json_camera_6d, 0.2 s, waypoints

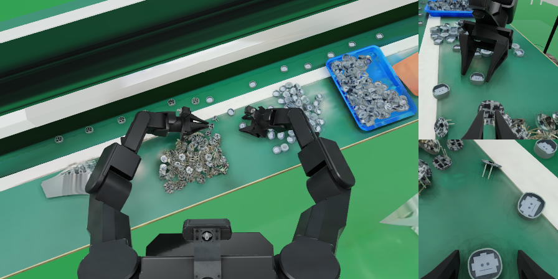R 131 -59 1311, -74 6 67, 23 -91 34, 49. L -13 -52 1233, 97 1 24, 9 90 -42, 10. Camera 1226, 0 -35 -94
{"right": {"position": [0.131, -0.059, 1.311], "rotation": [-0.635, -0.406, -0.657, 0.235, -0.912, 0.336], "gripper": 0.049}, "left": {"position": [-0.013, -0.052, 1.233], "rotation": [0.220, -0.428, -0.876, 0.093, 0.904, -0.418], "gripper": 0.010}}

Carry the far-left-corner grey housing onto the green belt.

{"right": {"position": [0.131, -0.059, 1.311], "rotation": [-0.635, -0.405, -0.657, 0.235, -0.912, 0.335], "gripper": 0.043}, "left": {"position": [-0.013, -0.052, 1.233], "rotation": [0.221, -0.428, -0.876, 0.093, 0.904, -0.418], "gripper": 0.009}}
